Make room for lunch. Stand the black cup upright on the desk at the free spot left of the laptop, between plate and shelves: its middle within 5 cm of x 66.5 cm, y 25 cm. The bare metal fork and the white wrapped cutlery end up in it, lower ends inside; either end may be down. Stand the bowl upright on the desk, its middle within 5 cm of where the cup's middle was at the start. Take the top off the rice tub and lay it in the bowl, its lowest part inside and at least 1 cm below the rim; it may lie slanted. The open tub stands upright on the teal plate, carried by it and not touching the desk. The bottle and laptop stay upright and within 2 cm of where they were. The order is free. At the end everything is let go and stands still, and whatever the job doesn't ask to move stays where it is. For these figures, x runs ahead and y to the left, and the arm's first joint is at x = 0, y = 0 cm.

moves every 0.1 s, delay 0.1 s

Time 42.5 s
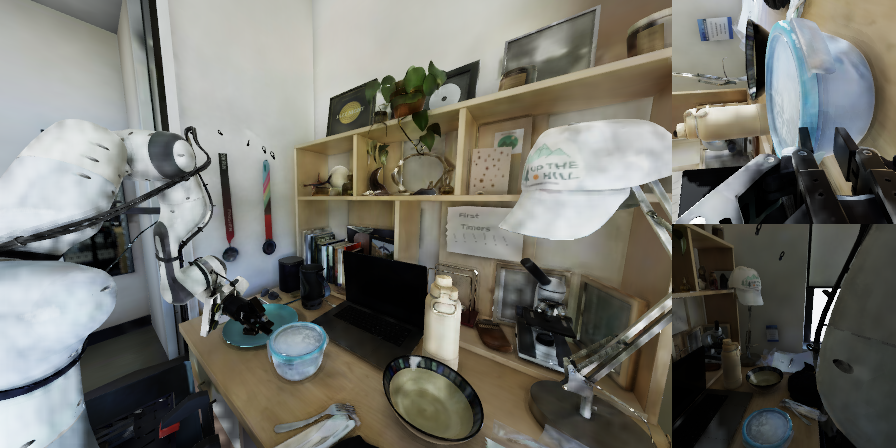C507 R451601403588527461475596510024e392476374

R500500502
R499499501
R499498500
R499498500
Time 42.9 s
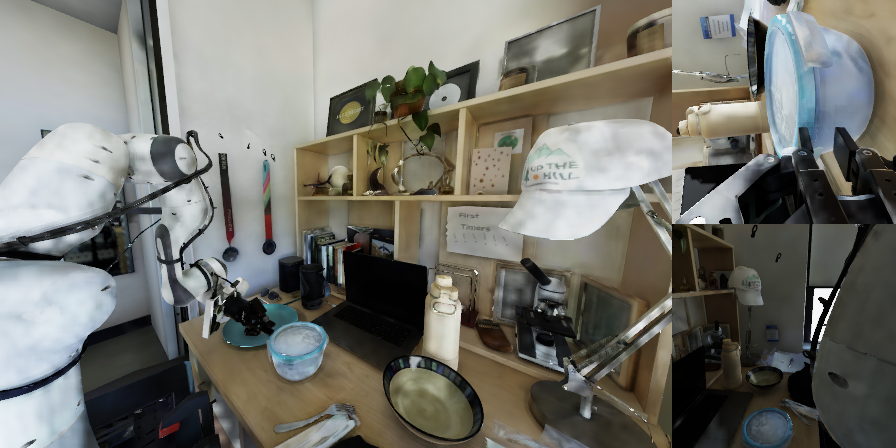C507 R452601404589525461477597510024e392477376

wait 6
R503499496500502501500
R507499494500503501500
R510499491500505501500
R511500489500506501500
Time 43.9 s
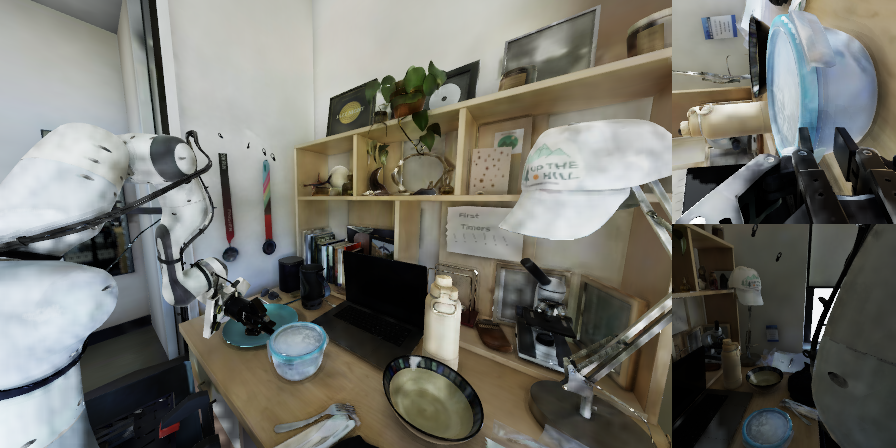C507 R453601404589525461478597510024e392477376

R511500489500506502500
R510501490500505502500
R507501491500504502500
R505501493500503503500
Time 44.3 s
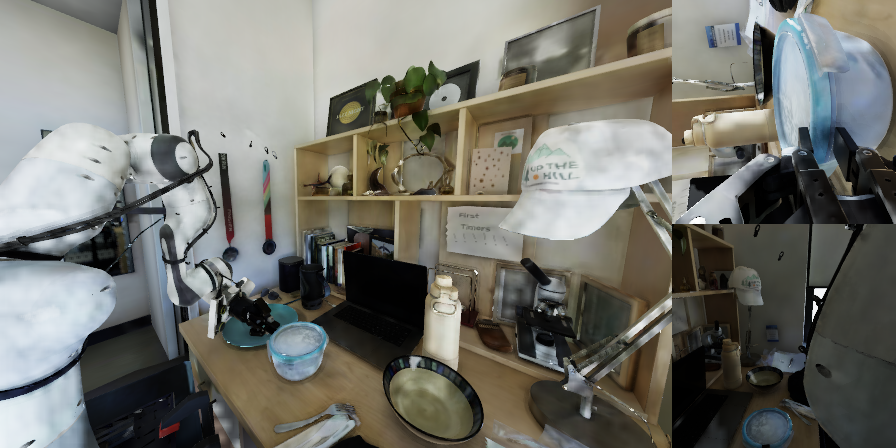C507 R457600402588524458479597511024e393477376

R503501495500502503500
R502501495500502503500
R501502495500502503477
R501502495500502503477
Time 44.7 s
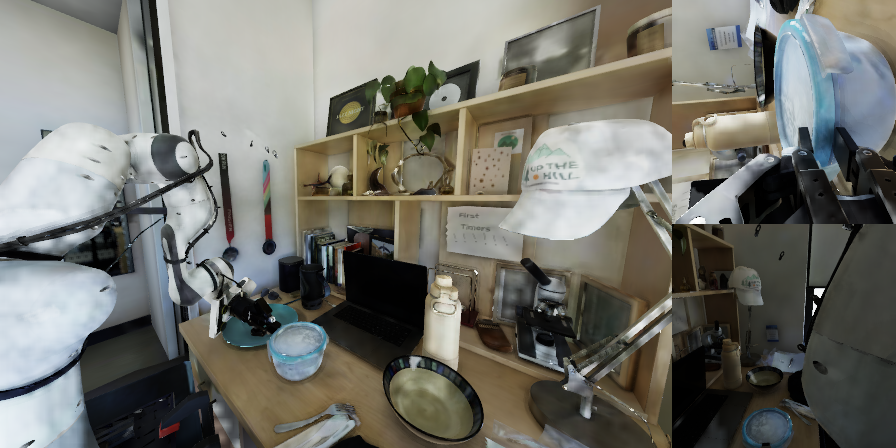C507 R457600401587524457479597511022e394477375

R501502495500502503480
R501502495500501503488
R501502495500501503488
R501502495500501503488
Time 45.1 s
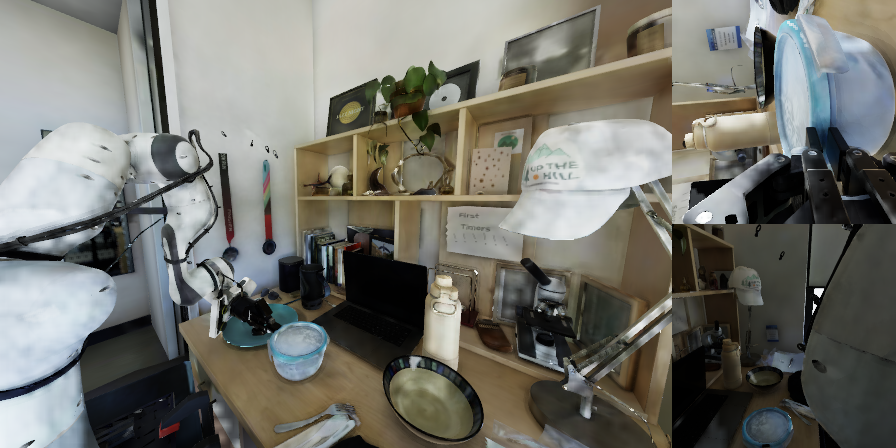C507 R458600401587524457479597511013e394477375

R500503495
R499503496
R498503497
R497503497
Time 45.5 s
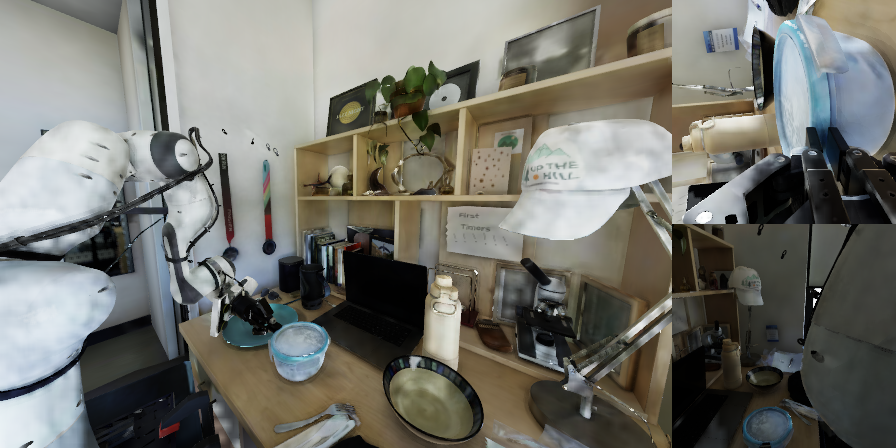C507 R458600401586525456478597512013e395476374

R498503498
R498502499
R499502500
hold
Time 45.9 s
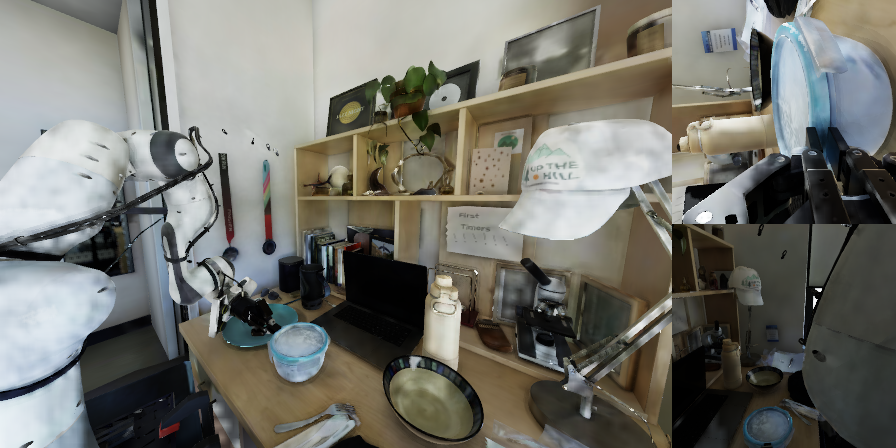C507 R458600400586526456477597511013e395476374

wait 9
R500498502500500501490
R500496502501500502490
R500494502502500504490
R500492502503500505490
R499489501503500506490
R499488501503499506490
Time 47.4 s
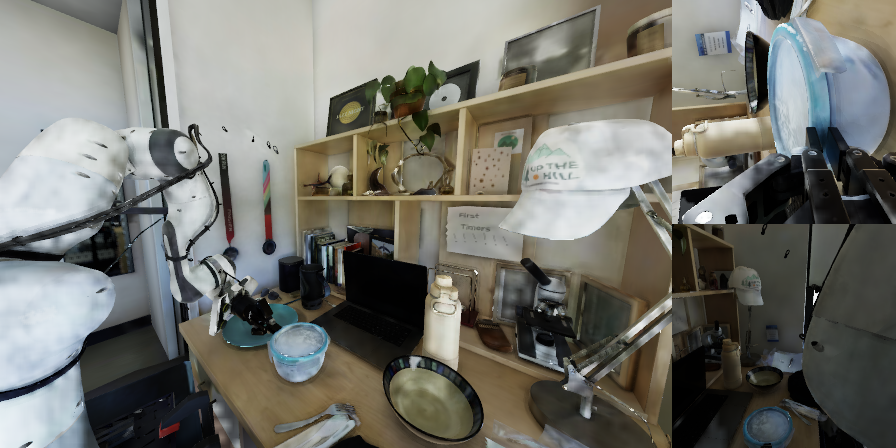C507 R458600400585529456474596513013e396475373

R498486500503499506490
R497485500503499506490
R496483500503499505490
R495482500503498504490
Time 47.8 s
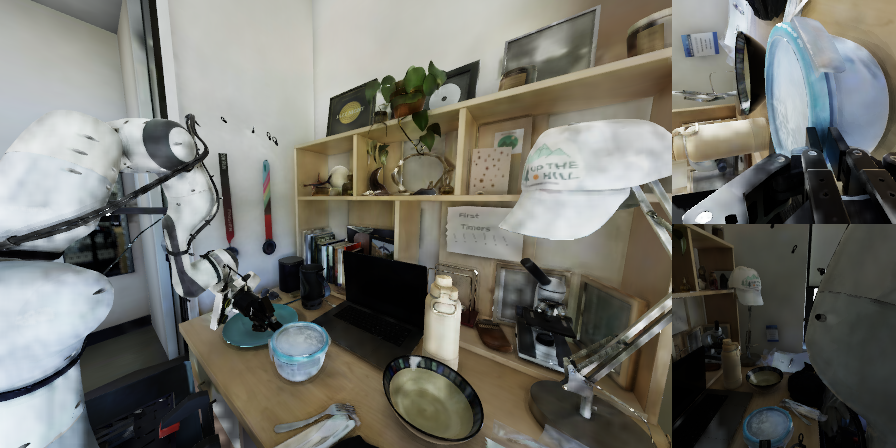C507 R458598400583535456468594515013e397471369

R496479500503498503490
R497478499
R498478499
R497478500
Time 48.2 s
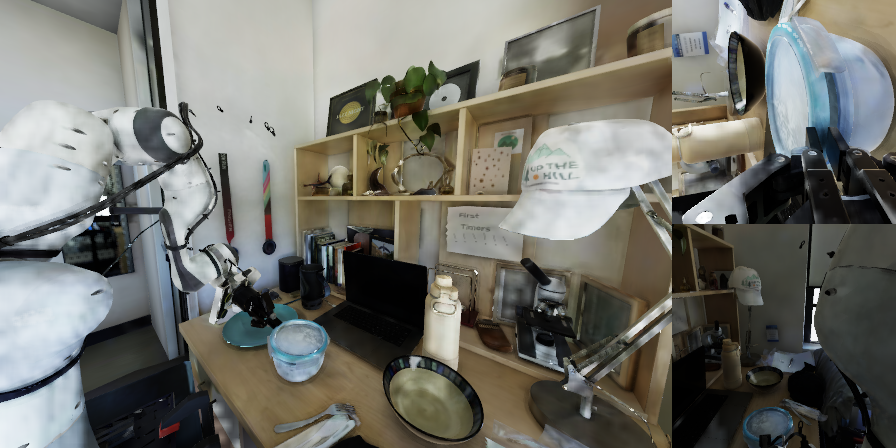C507 R458596401581540457464592517013e397468365

R497482500
R498486499
R499488498
R499490498
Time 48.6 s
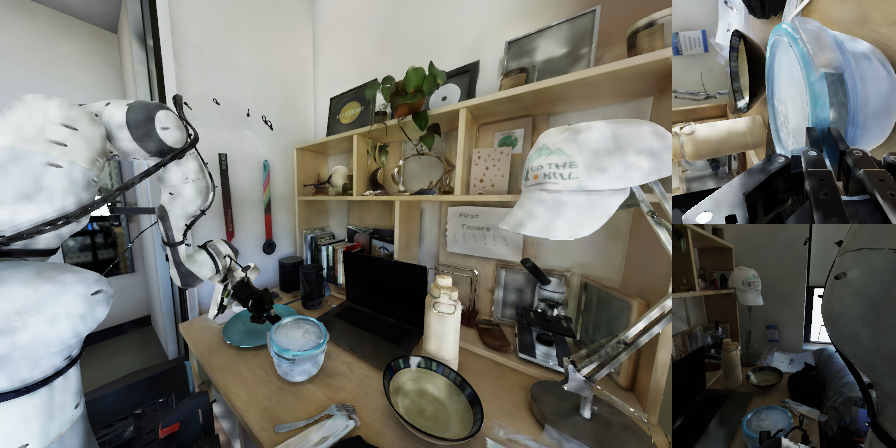C507 R458593401581541458463591518013e397466362

R499490499
R500491499
R500493500
R501496500
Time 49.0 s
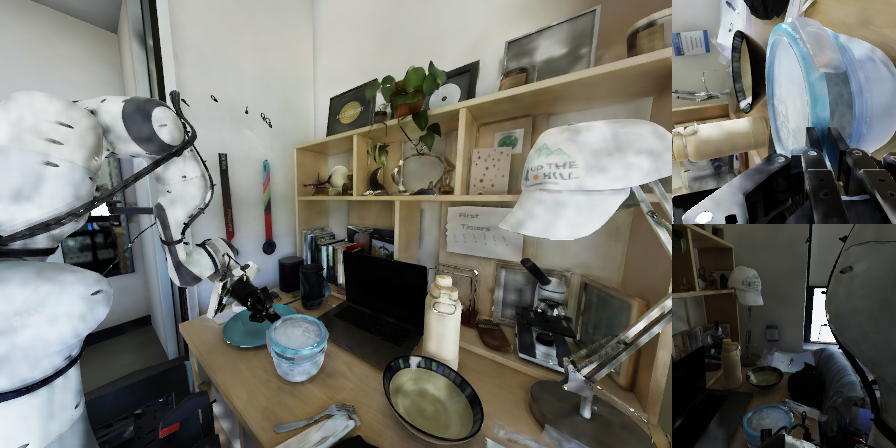C507 R457592400581541458464591518013e397465361

R500498501
hold
hold
hold
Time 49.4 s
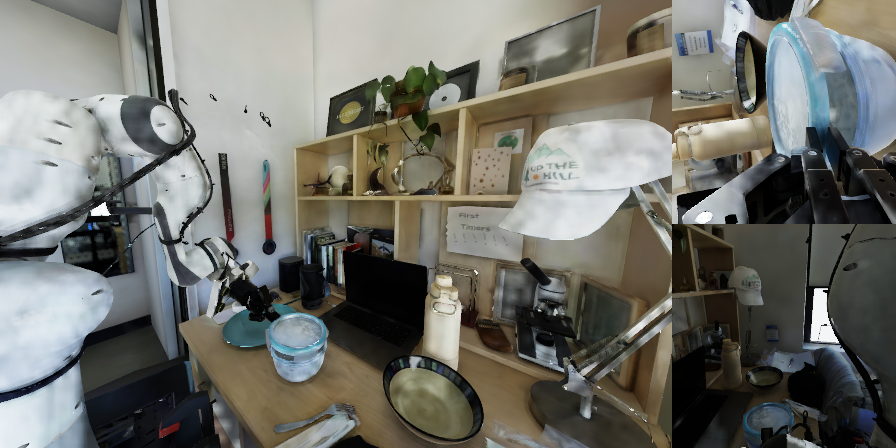C507 R457591400582540458465592518013e397465361

R502501501
R502501501
R502501501
R502501501
R502501501
R502501500
R502501500
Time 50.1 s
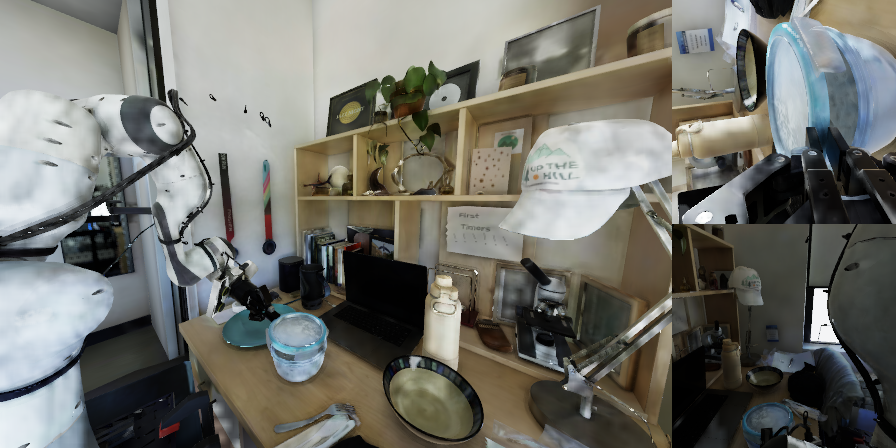C507 R457590400582539459465592517013e397465361

hold
hold
hold
R500502501
R499502501
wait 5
R500491501
R500482501
R507472498
R514464493
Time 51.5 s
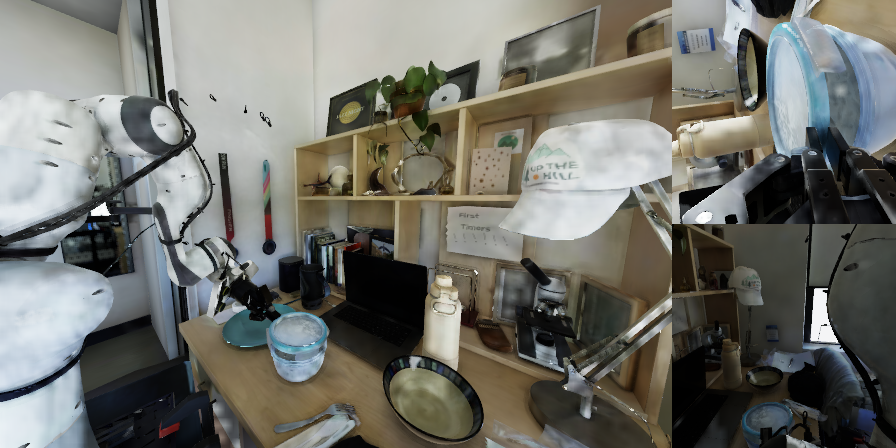C507 R458590401582539458465592518013e397464360

R532470483500500502490
R548480473500499504490
R562491462500499505490
R567500458500498507490
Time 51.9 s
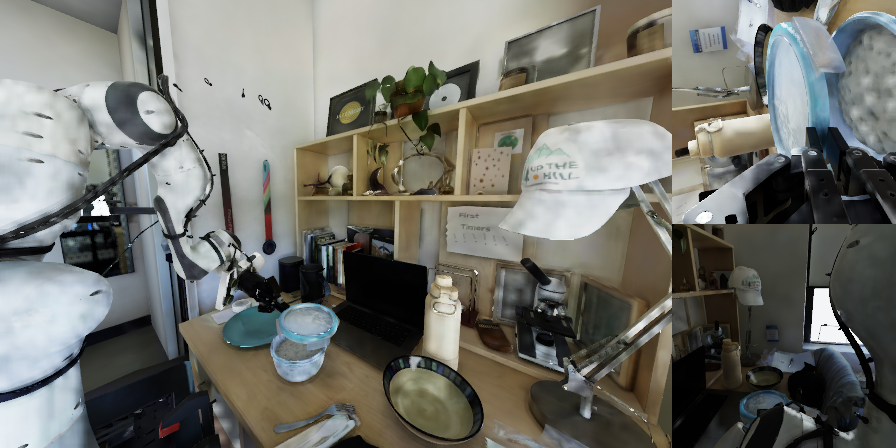C507 R467582398583537458468593519013e399461355

R568504457501498508490
R566504459501498508490
R565504461502498508490
R564504463502497507490
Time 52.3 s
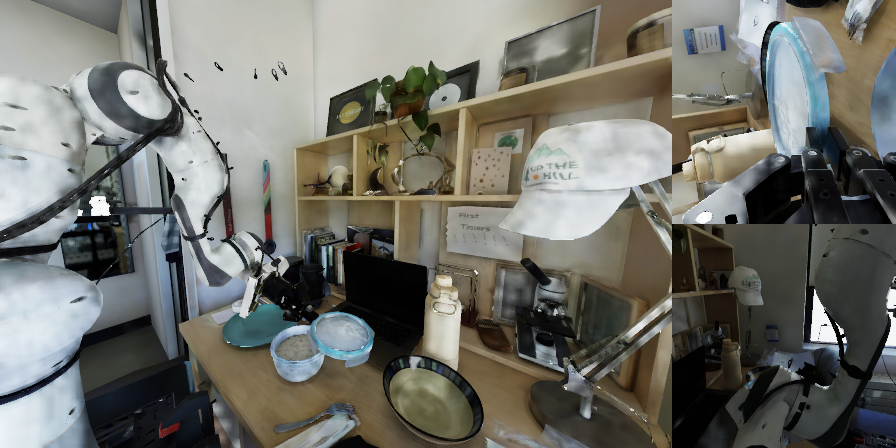C507 R491583387582540459465592519013e406460350

R564504464502497507490
R564504464502497507490
R565505466501498507490
R567505469501498507490
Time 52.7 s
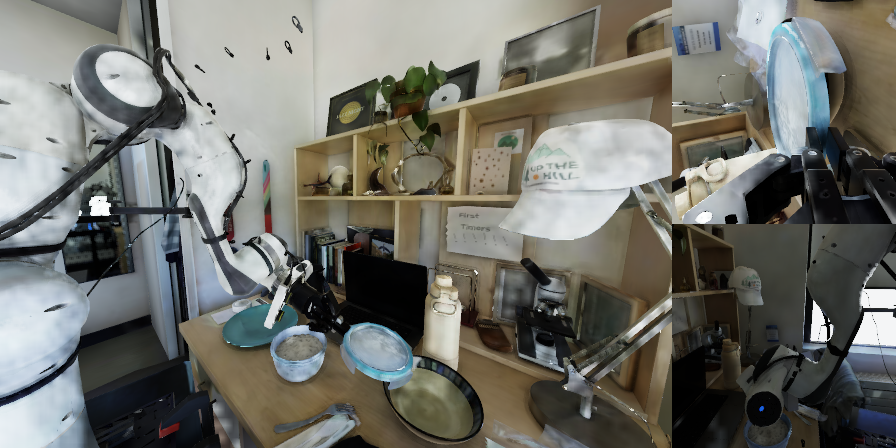C507 R511584375581544461461590520013e413460346

R562507474501498506490
R556509479501498505490
R541509486500498505490
R530509492500497504490
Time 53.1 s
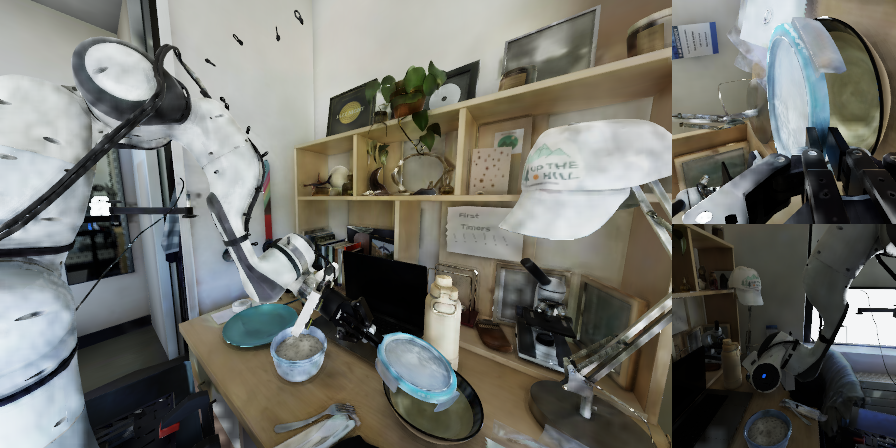C507 R529584365579547461458588522013e420461345

R517507499500497504490
R509506502500498503490
R504504502500498503490
R503504502500498503490
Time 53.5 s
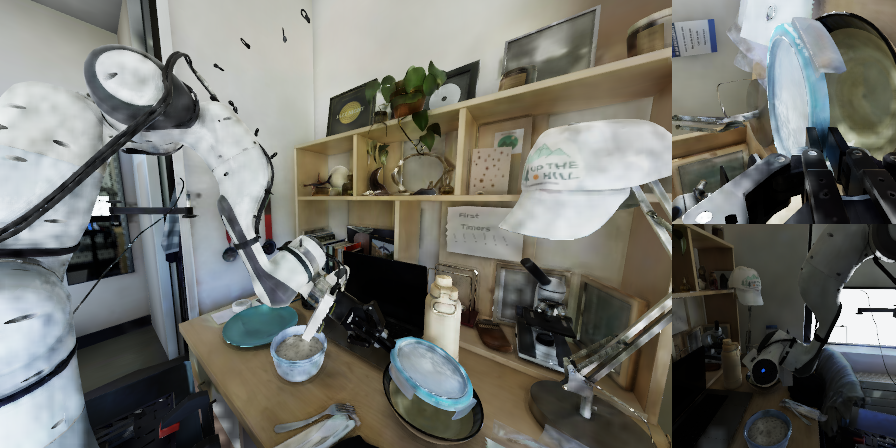C507 R535586364579548462457588521013e423463346

R502503502500498503490
R502503502500498503490
R502502500
R502502499
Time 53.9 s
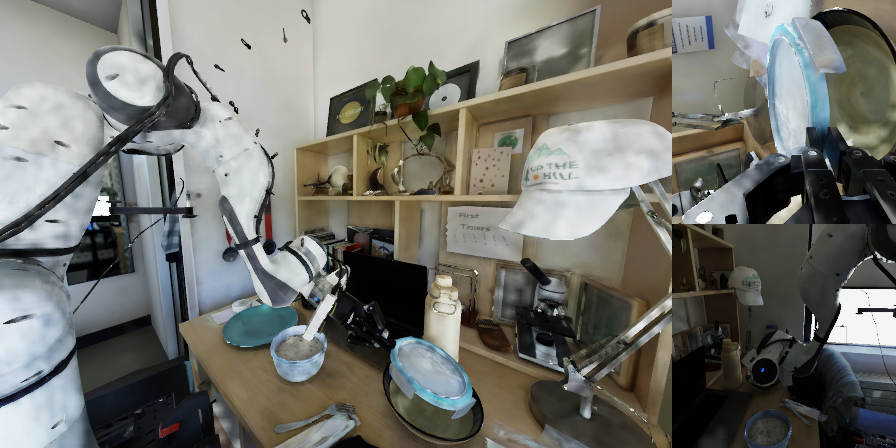C507 R535586365579549463456587521013e423463346

hold
hold
hold
R499500502
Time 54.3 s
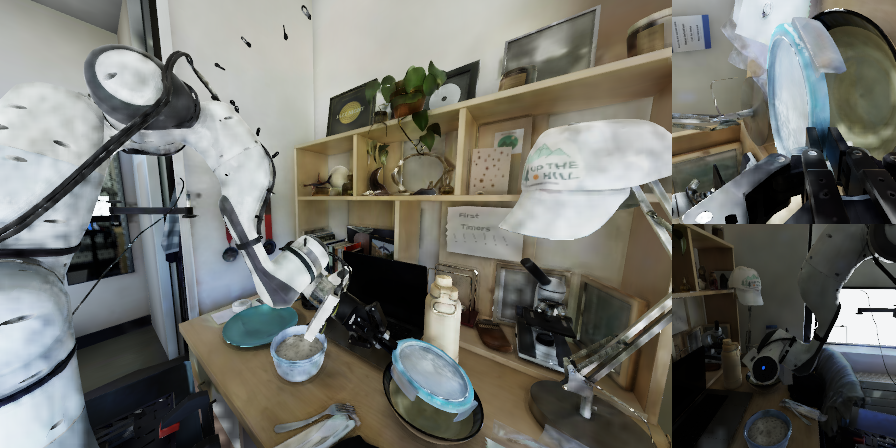C507 R535586364578550463455587520013e423463346

hold
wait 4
R499506499
R499513499
R499522499
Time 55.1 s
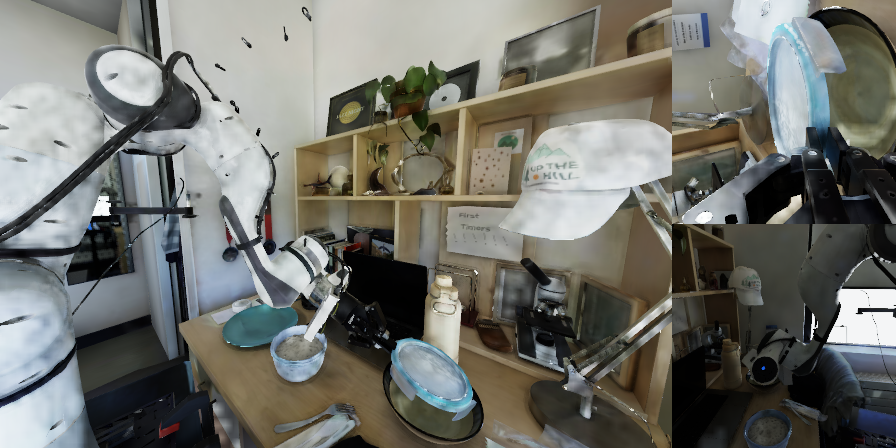C507 R535587364578550463454587520013e424464346

R499529499
R500529500
R501526501
R502520502
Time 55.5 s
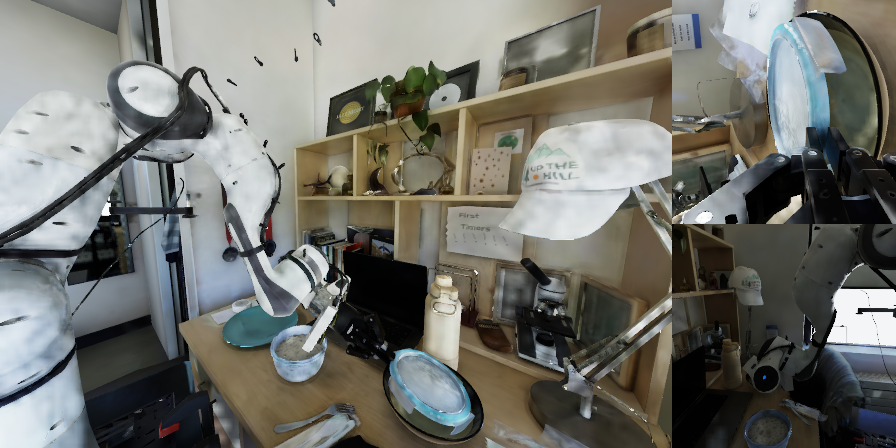C507 R534594364578550463454587519013e426467350

R502515502
R502509502503501499490
R501505501503501499490
R501502501
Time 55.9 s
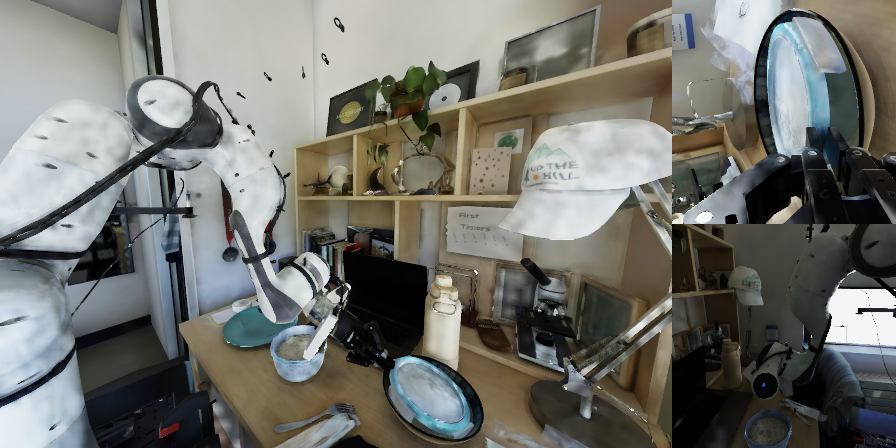C507 R535598364578550463454587519013e428469353

hold
hold
hold
hold
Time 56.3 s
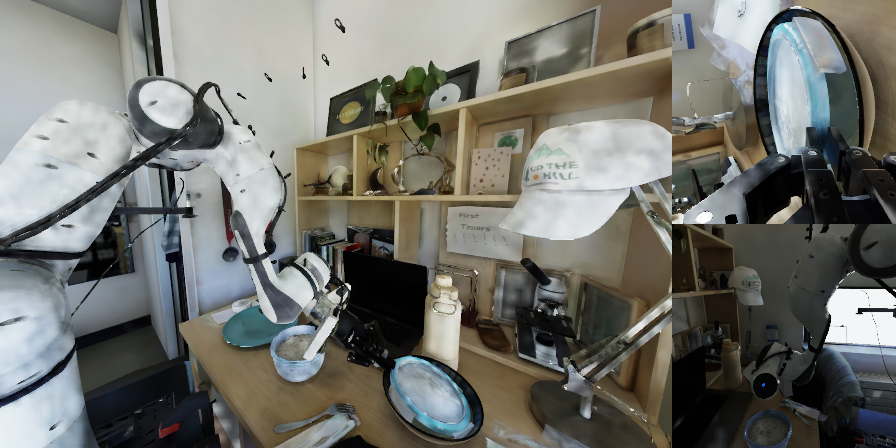C507 R535599364578550463454587520013e428469353

hold
R500501500500500500514
R500501499500500500508
R500501499500500500508
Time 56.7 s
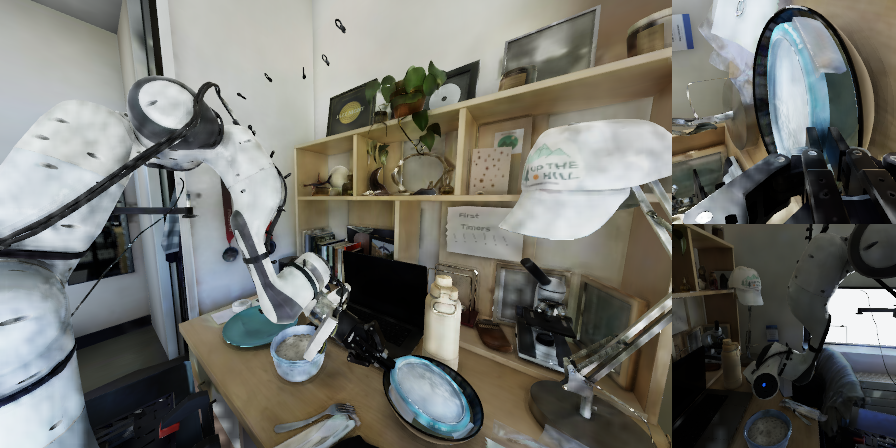C507 R535599364579550463455587521017e428469353

hold
hold
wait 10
R492497504
R485494507
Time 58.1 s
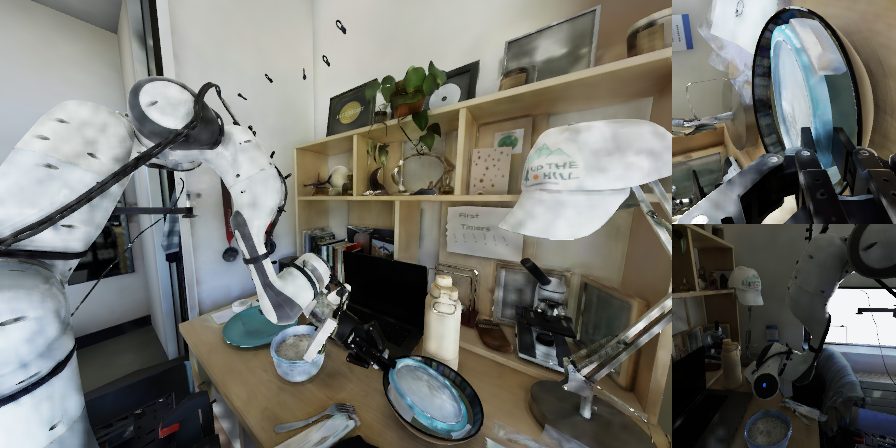C507 R535599364579550463455587521020e428469353

R474484512
R464473515
R456461515500503502500
R451452513500505503500
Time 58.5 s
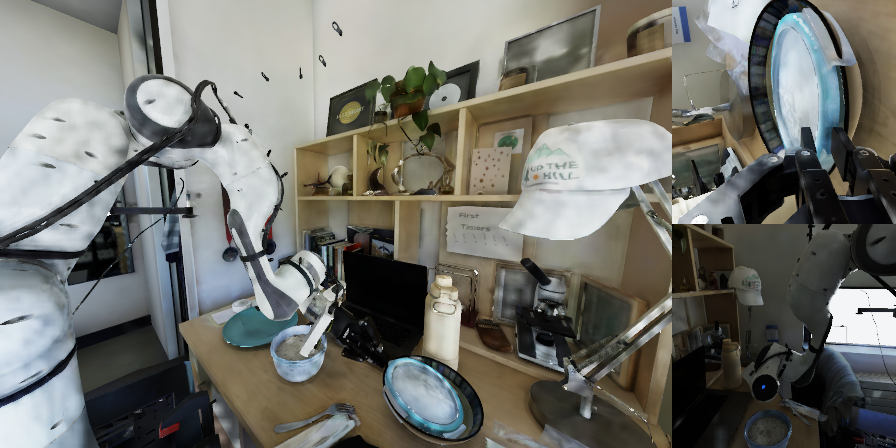C507 R531597369579551465454586522020e426468352

R440453517502508508500
R429458520504510513500
R418471525507510518505
R412481527509509521505
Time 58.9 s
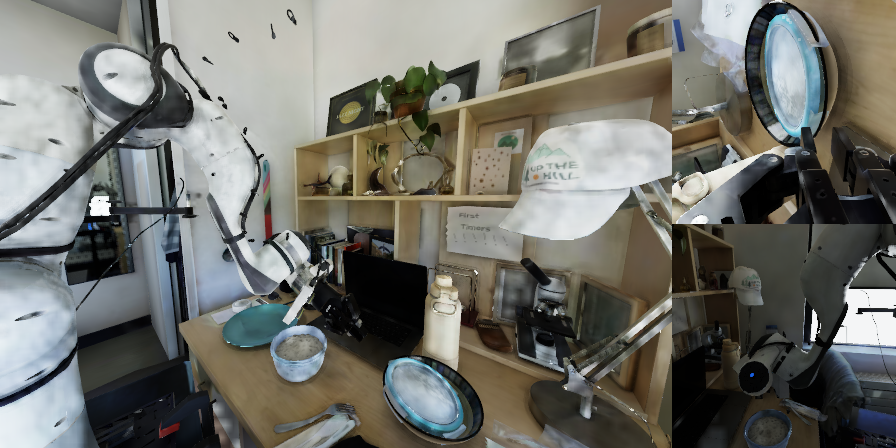C507 R517587378572559463450581530021e417460345

R410491527510508523509
R410498527511507524505
R411502528512506525508
R412505530513505525500
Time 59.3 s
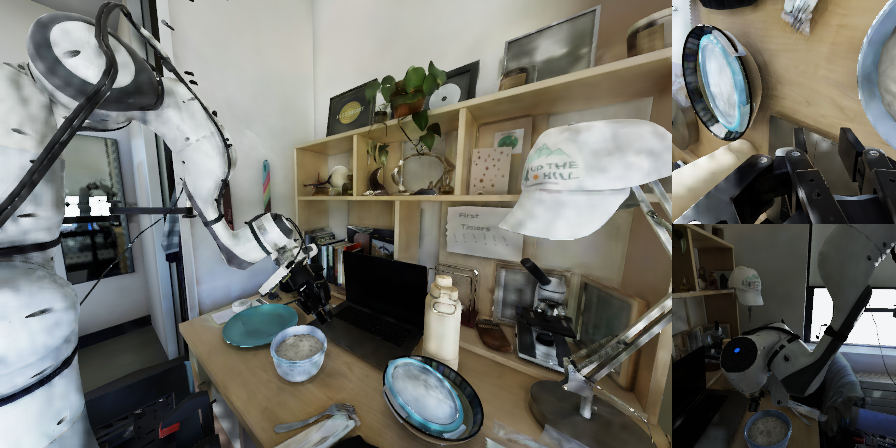C507 R493585391554577467437563545031e409456338

R418505528513504524508
R424505526512503522500
R436503520511502519505
R444502516509502516500
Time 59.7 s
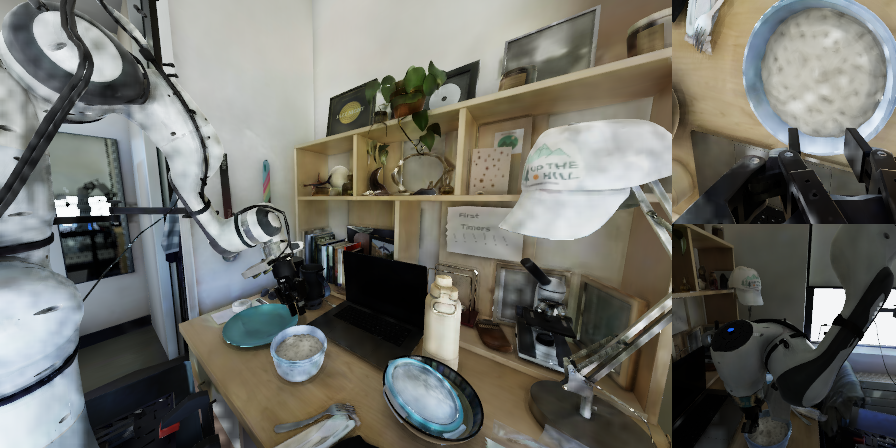C507 R471587402534591477429541557039e405454335

R457501509506501513500
R465500504504500510500
R475500500502499507500
R481499497501499505500
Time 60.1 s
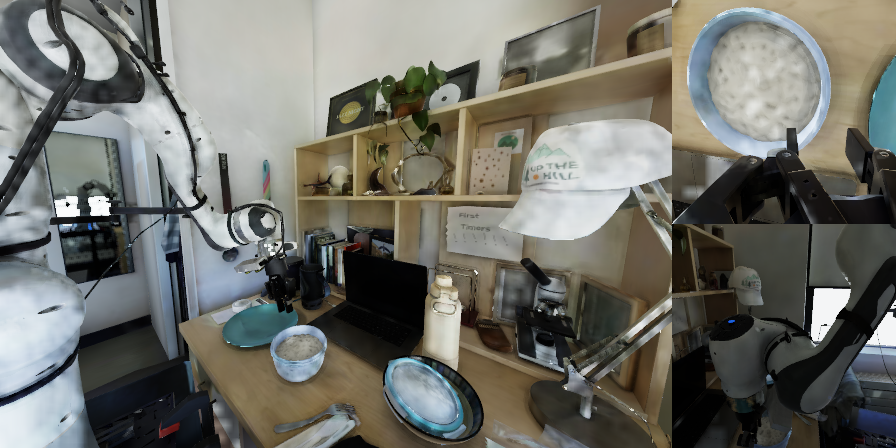C507 R462588407524595482427530561041e404454334

R484499495501499504500
R485499494501499504500
R485499494500499504500
R485498494500499504500
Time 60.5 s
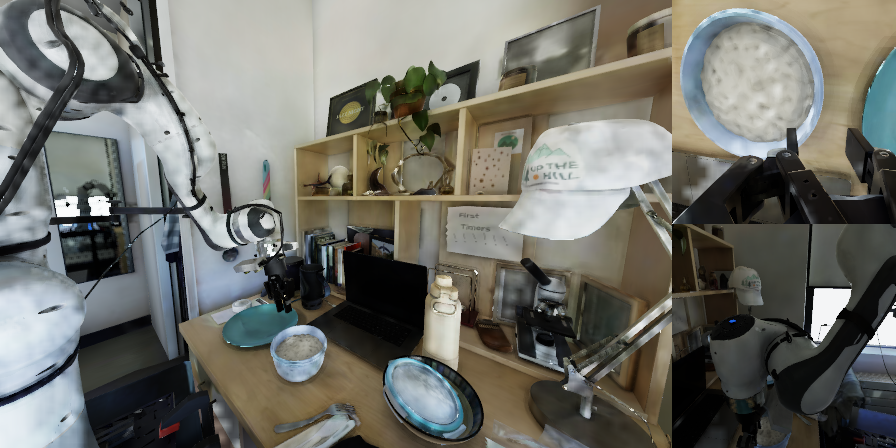C507 R461589407523596483426528561041e404454333

R488498495500499503500
R491497496
R495498497
R498499498
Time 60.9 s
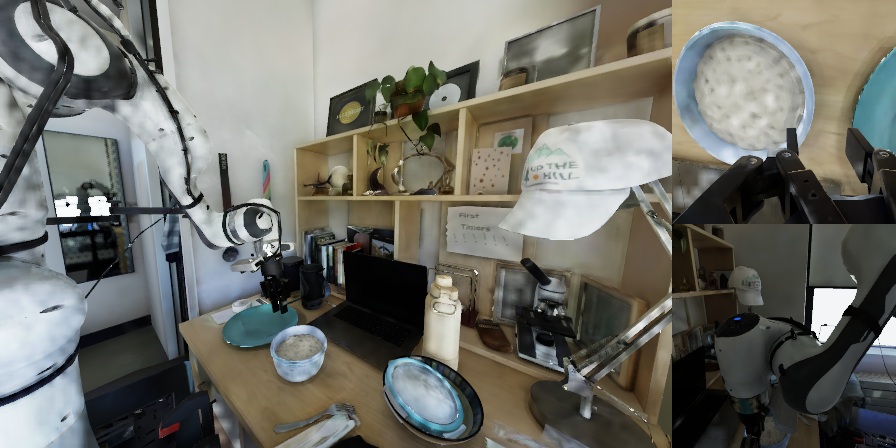C507 R458588406521597484425526561041e403453332

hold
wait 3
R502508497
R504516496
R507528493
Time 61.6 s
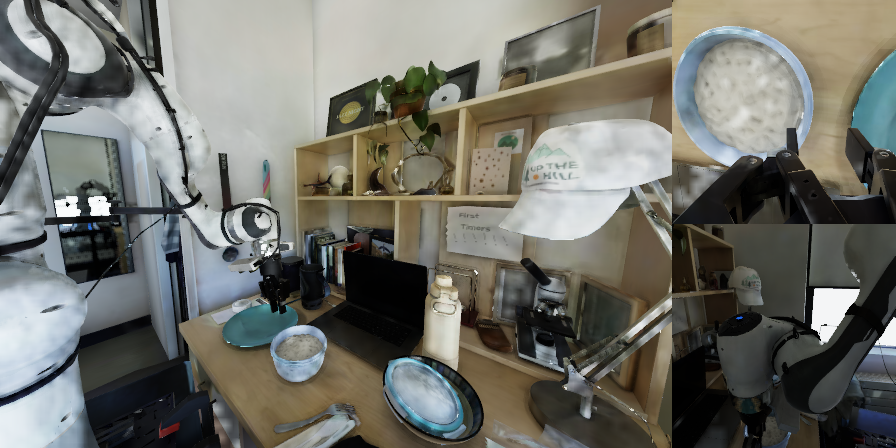C507 R457588405520597484425526561041e403453331

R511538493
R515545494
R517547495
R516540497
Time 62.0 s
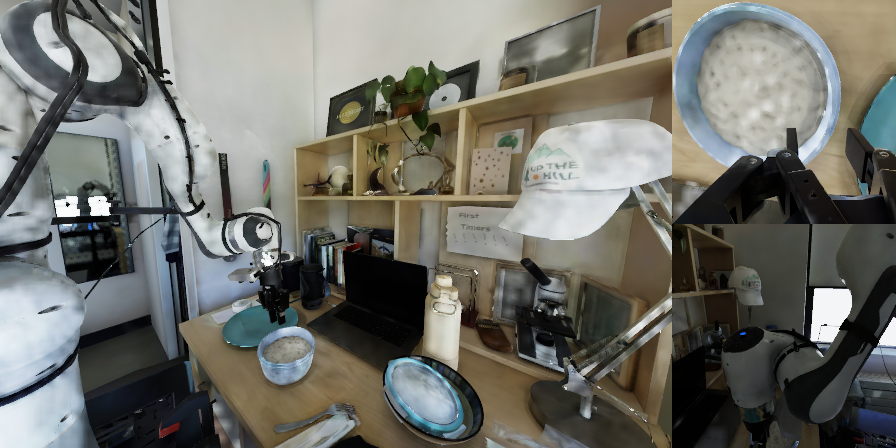C507 R457597402518597482424525560041e405454335

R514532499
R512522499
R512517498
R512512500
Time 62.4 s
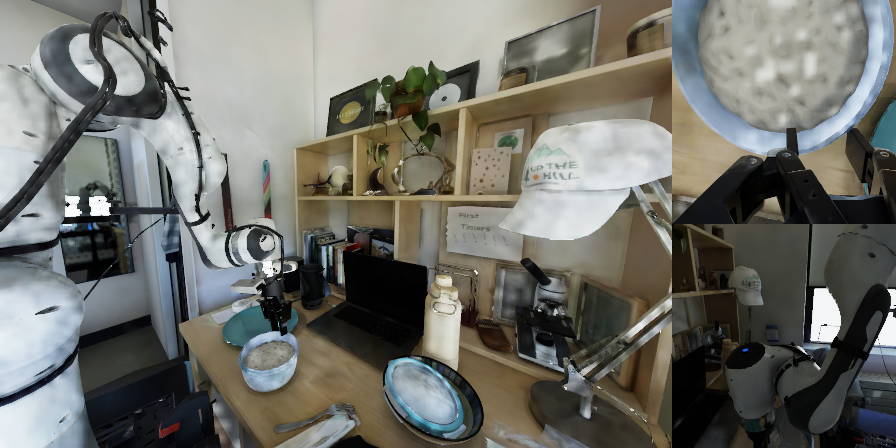C507 R458603402518597483424525560041e407456340

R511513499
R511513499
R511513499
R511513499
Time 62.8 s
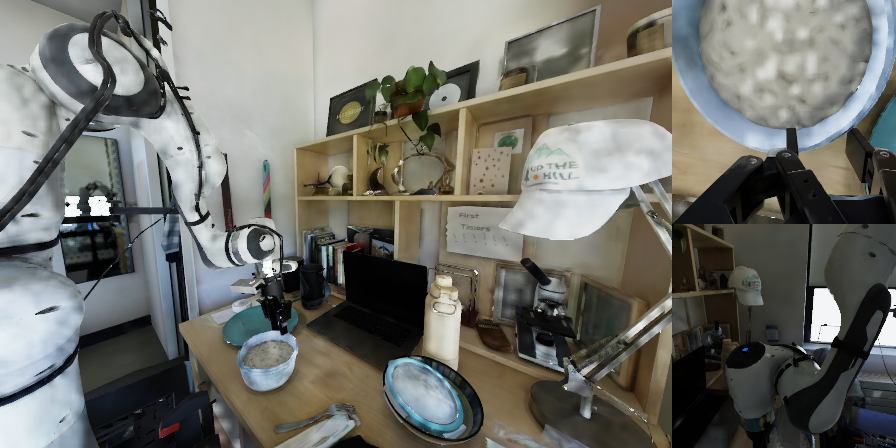C507 R458603402519597483425525561041e407456340

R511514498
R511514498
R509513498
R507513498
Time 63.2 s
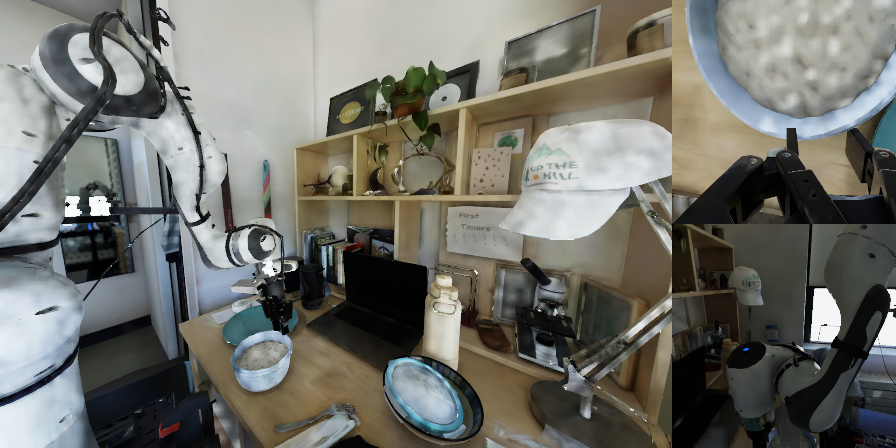C507 R460603402520597484424526560041e408456340

R506513498
R505513498
R505513498
R505513498
R505513498
R505513498
R505513498
R505513498
R505513498
R505513498
R503505499
R502497501
R498480504
R494464506
R481457504
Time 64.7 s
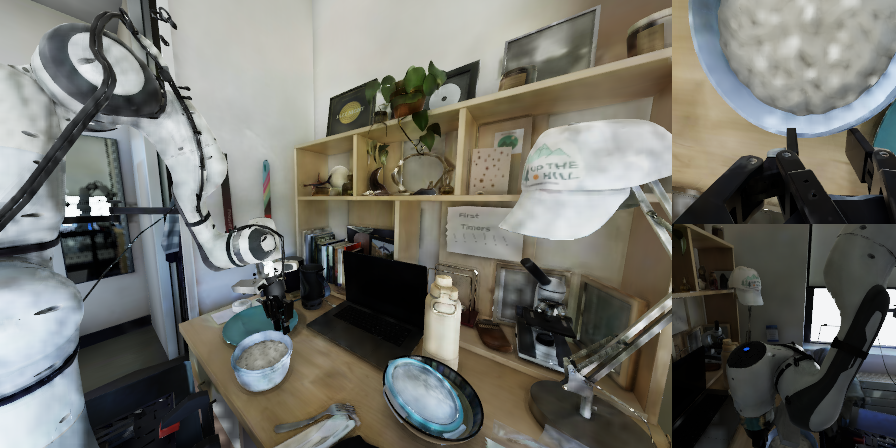C507 R460602402520597484424526560041e407456339

R469453502
R450460495
R436469487
R434477482
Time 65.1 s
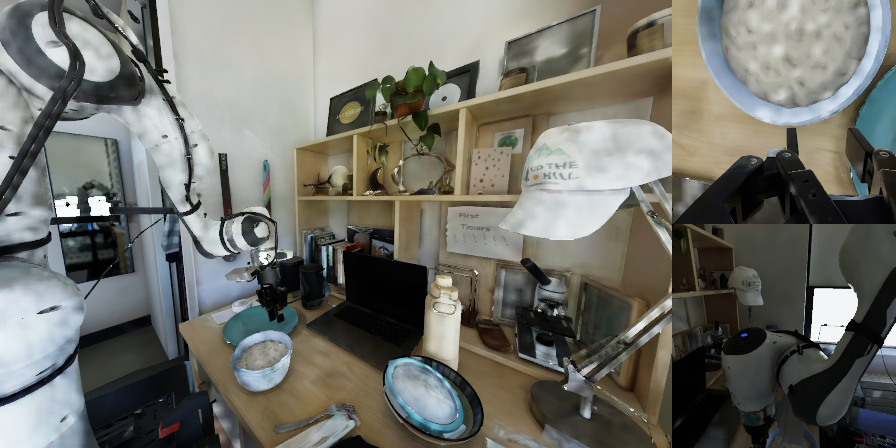C507 R453594404521596483424527560041e403453333

R438481480
R453483483
R465485486
R478486490
